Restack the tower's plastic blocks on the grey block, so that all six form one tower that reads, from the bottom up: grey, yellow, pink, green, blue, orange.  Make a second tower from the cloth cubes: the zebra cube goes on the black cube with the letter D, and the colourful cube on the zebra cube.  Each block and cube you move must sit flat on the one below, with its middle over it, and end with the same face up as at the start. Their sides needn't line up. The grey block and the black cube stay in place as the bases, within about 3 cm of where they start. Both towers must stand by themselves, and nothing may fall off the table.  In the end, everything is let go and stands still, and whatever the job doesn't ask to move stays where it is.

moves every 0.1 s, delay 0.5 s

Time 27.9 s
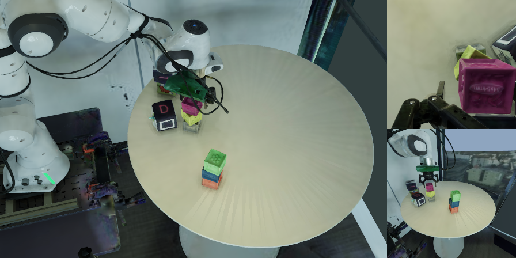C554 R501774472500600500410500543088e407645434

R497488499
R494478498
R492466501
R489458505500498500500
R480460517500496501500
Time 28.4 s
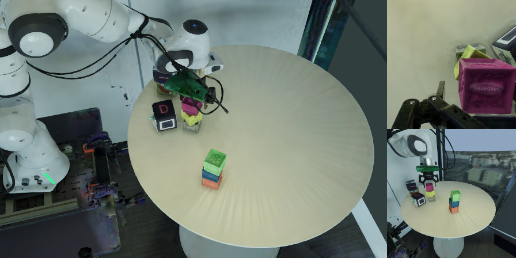C554 R501774472500600500410500543088e406644434

R474467528500494502500
R473477529500494503500
R470486533500494503500
R469492535500493503500
R467495537500493503500
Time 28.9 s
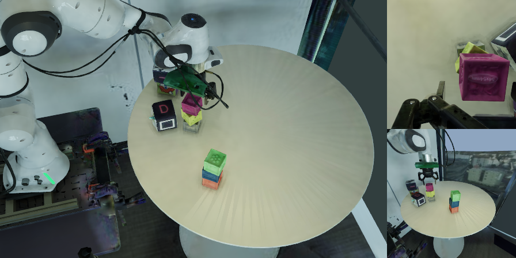C554 R501765474502600500409502542088e403643434

R473496526500495503500
R472496526499495503500
R471497527499495503500
R469497533499494503500
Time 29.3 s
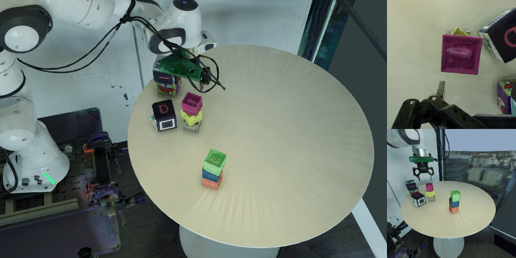C554 R496760484503600500407503536088e398641434

R474497525499495503500
R473498527499494503500
R475498525499494503500
R476499526499495503500
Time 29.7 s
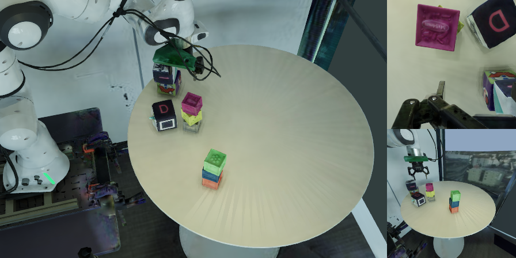C554 R490760494502600501405502530088e397641436

R477499525499495503500
R484499517499497503500
R487500514498497503500
R490501512498498503500
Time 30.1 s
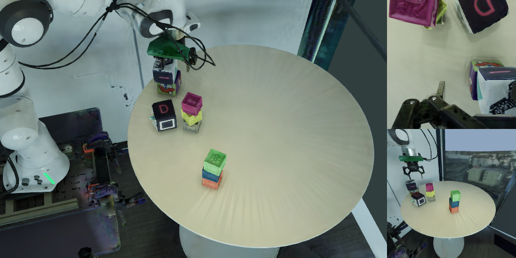C554 R483760504502600501403502524088e396641438

R490501512498498503500
R491501512498498503500
R492500511498498502500
R492500510498498502500
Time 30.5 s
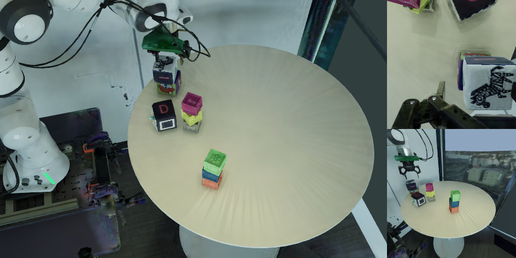C554 R478760510502600501402502520088e396641439

R493499509499498502500
R493499509499498503500
R494499508499498503500
R496500506499499503500
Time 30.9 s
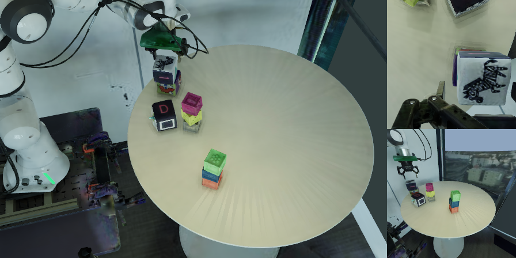C554 R476761514502600501402502518088e396642440

R496500504499499503500
R497499503
R497499502
R497498502
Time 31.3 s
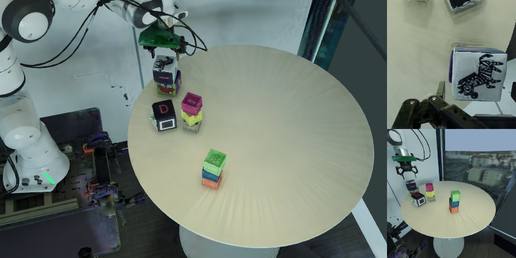C554 R475761516502600501401502516088e396642441

R497498502
R497499502
hold
hold
hold
